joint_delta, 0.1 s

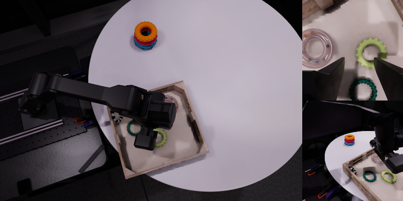R joints -31 122 116 -65 0 1, 418 -252 71, 28 -17 -95, -53 -85 -1, 44. Camera 340 -409 899, 10 28 -95, 94 -33 0

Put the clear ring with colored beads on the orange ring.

R553457429566498495501
